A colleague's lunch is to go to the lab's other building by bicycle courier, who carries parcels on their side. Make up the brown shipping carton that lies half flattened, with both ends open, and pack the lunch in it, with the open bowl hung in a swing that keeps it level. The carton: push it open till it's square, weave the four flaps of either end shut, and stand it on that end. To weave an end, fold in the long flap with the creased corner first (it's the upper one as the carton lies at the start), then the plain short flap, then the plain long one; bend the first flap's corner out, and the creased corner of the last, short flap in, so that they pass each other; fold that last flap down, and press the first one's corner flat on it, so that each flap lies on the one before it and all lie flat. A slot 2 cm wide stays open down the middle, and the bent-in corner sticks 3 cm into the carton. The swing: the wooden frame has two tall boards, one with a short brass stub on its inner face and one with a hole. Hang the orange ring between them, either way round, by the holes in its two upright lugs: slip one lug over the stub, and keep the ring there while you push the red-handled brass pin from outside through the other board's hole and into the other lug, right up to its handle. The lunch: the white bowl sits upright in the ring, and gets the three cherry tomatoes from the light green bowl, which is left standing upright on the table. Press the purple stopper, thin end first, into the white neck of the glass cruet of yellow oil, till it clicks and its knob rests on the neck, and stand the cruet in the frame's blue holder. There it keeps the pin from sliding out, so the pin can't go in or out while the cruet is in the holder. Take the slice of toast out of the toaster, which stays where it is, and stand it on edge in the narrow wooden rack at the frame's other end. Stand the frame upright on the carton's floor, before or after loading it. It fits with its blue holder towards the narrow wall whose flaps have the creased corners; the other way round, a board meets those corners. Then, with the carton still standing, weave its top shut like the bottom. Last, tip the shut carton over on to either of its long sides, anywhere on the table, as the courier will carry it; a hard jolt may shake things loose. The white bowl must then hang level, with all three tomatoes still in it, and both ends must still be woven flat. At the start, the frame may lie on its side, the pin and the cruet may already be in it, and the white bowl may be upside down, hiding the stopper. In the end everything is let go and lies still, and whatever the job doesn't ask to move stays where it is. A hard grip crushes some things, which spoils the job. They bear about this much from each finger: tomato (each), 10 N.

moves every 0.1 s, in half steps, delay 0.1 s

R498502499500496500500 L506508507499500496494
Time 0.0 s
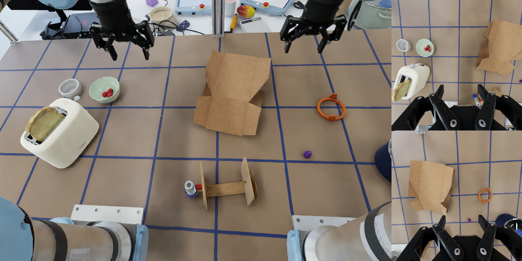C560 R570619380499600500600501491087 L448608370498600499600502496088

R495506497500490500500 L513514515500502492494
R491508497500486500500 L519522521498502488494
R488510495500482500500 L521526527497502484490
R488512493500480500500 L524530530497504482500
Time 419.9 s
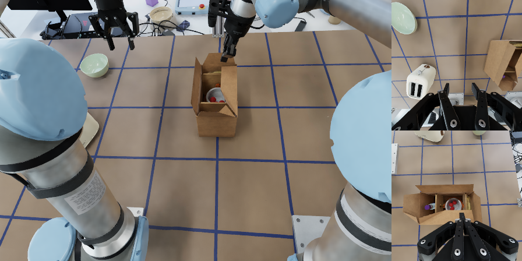C560 R513635397474597502508500600000 L434616392498595469600500492062

R493504548
R493504548
R492506548
R492506548
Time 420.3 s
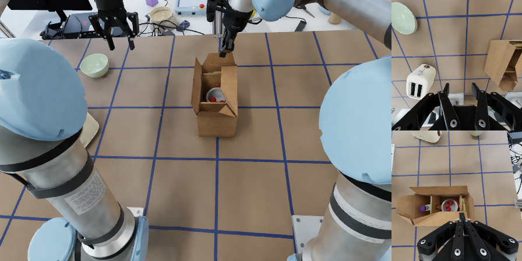C560 R513635402474597502508500600000 L434616392498595469600500492062

R492506550
R492506550
R493506548
R493510548
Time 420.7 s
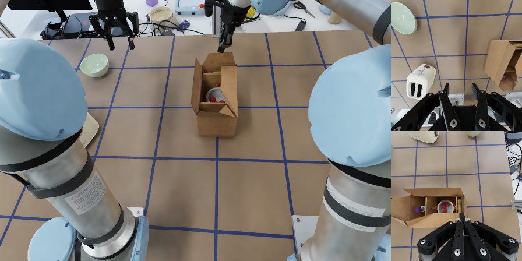C560 R511635408474597502508500600000 L434616392498595469600500492062

R493514548
R493518548
R493520548
R493520546
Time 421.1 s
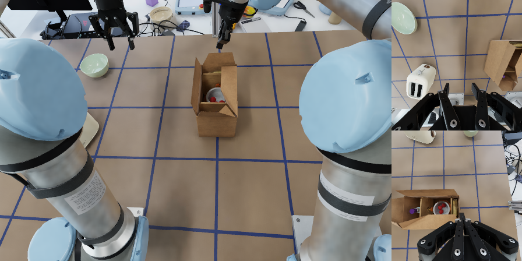C560 R511636414474597503508500600000 L434616392498595469600500492062

R493520546
R493518540
R496528528
R497536520
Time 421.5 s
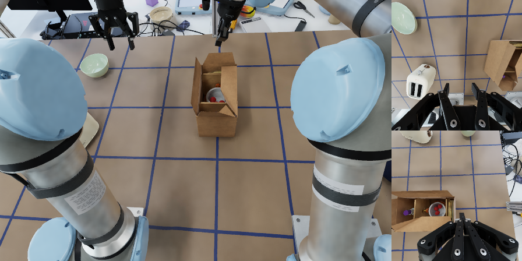C560 R510638419474597503508500600000 L434616392498595469600500492062

R499546511
R500550506
R501556504 L500500500500502500505
R501546502
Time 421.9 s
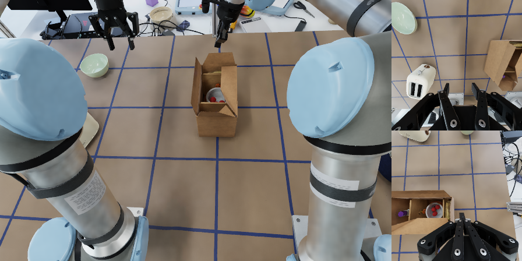C560 R509642420474597503508499600000 L434616392498595469600500492062

R501534489
R499520475
R498510465
R498498457
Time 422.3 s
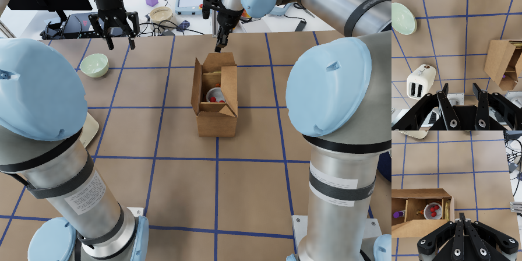C560 R510646419474597502508500600000 L434615392498595469600500491067

R496494457
R495498456
R494500454
R495504456
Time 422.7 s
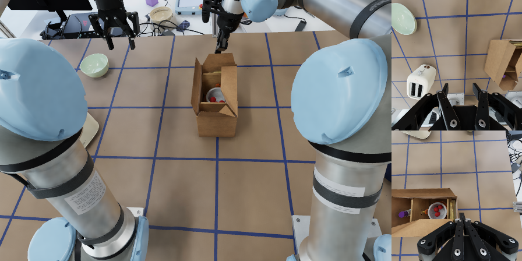C560 R509645414474597502508500600000 L434616392497595469600500491067

R495508456
R497512455
R498512465
R498518465
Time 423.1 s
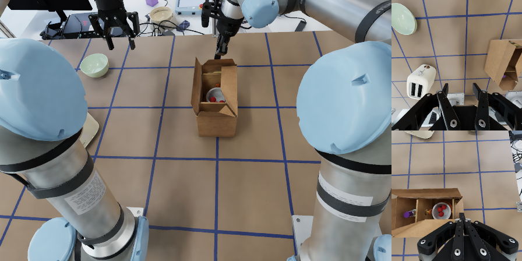C560 R509646409474597502508500600000 L434616392497595469600500491067

R497522468
R496520474
R496526474
R496530474
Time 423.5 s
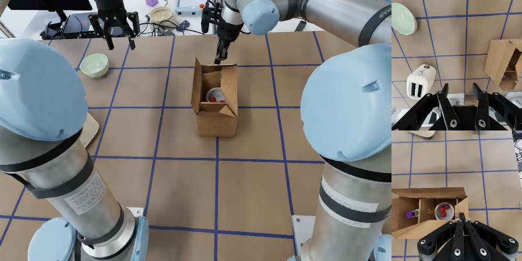C560 R508648405474597502508500600000 L434616392497595469600500491067

R498528478
R499534482
R499538484
R498534488
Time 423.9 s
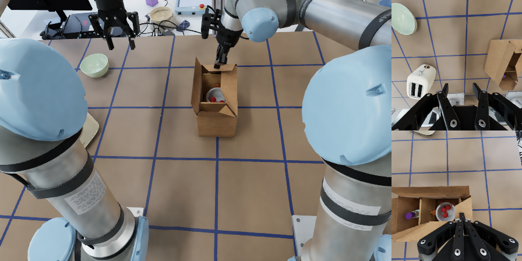C560 R508651403474597502508500600000 L434616392497595469600500491067

R496516487
R492496488
R490480486
R488466487
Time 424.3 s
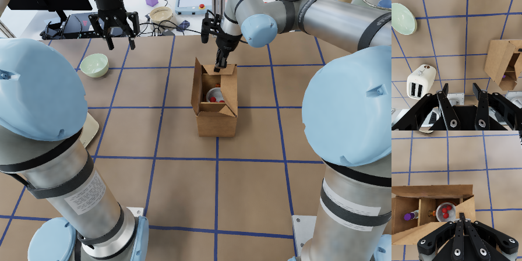C560 R508653402474597502508500600000 L434616392497595469600500491067

R486460488
R486456488
R486454488
R489462491
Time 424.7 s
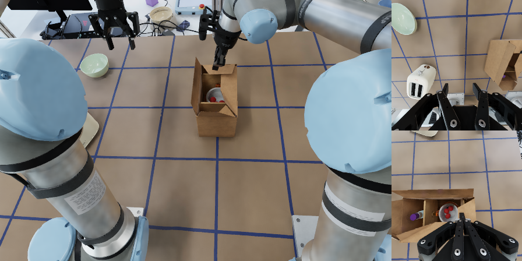C560 R506648400474597502508500600000 L434616392497595469600500491067

R486464488
R483466486
R480464483
R478464482
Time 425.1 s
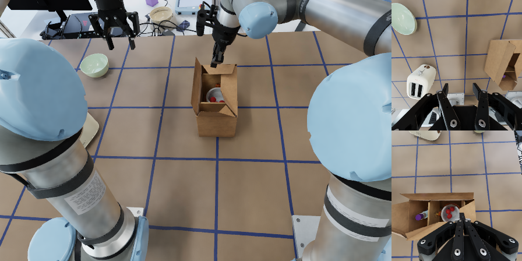C560 R504644399474597502508500600000 L434616392497595469600500491067

R475462480
R475462480
R475462480
R472470477
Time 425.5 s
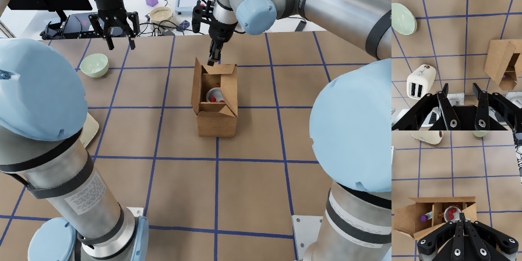C560 R502639396474597502508500600000 L434616392497595469600500491067

R469478474
R464486471
R464492469
R461496468
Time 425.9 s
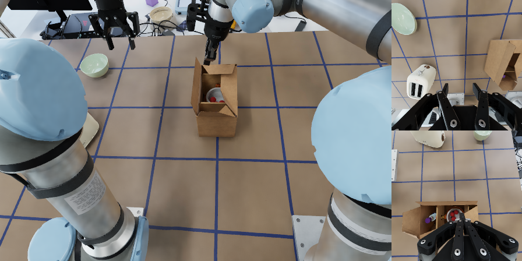C560 R498636393474597502508500600000 L434616392497595469600500491067

R461498468
R461498468
R469498474
R469500474
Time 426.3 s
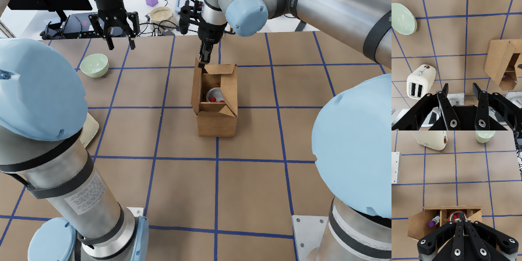C560 R493636390474597502508500600000 L434616392497595469600500491067

R469500472
R466502470
R464502469
R463502467
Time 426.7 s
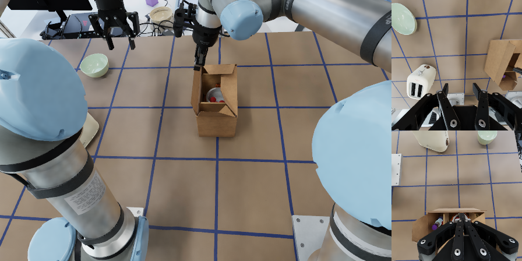C560 R490635387474597502508500600000 L434616392497595469600500491067

R461502468
R461502468
R469502474
R472510475
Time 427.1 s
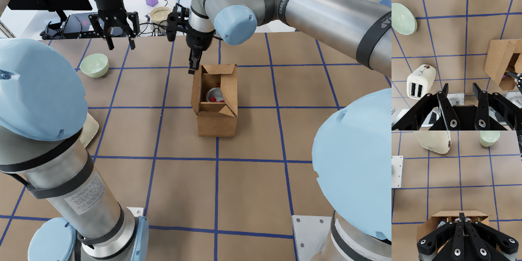C560 R485635383474597502508500600000 L434616392497595469600500491067

R474520476
R474528476
R474532476
R475534478
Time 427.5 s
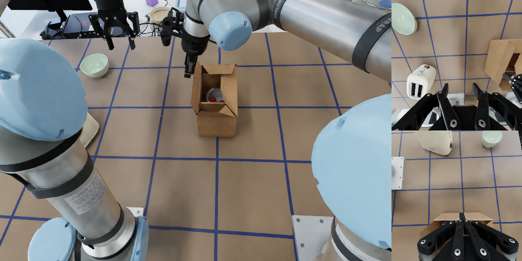C560 R482637380474597502508500600000 L434616392497595469600500491067

R480540483
R486548489
R494552493
R497554497
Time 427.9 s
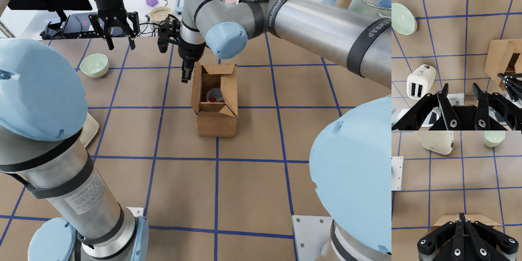C560 R480641379474597503508499600000 L434616392497595469600500491067

R499552496
R511538497
R522522496
R532508497
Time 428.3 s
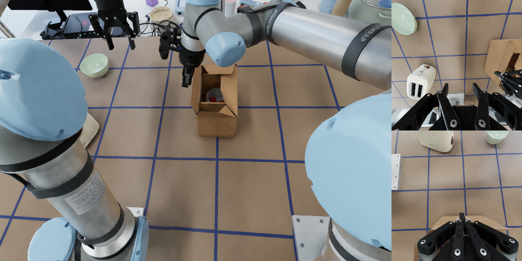C560 R480646378474597502508500600000 L434616392497595469600500491067

R541498496
R544488495
R538490495
R540494494
